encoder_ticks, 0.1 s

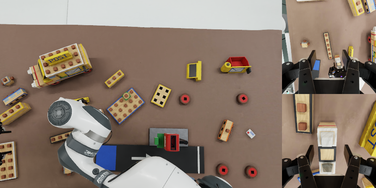R joints 45 56 12 -53 -11 109 -55, 479 217 42, 1 0 -100, 92 38 1, 61. L joints 4 -31 -6 -132 -3 101 -94, 389 409 293, -1 0 -100, 99 12 -1, 57. Camera 450 10 878, 15 -2 -99, 0 -100 2
2564,2682,2188,1448,1918,3286,1422,61,2092,1690,1983,549,2011,3194,977,57

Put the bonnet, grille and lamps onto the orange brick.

2564,2682,2188,1447,1918,3286,1422,57,2092,1690,1983,549,2011,3194,977,57
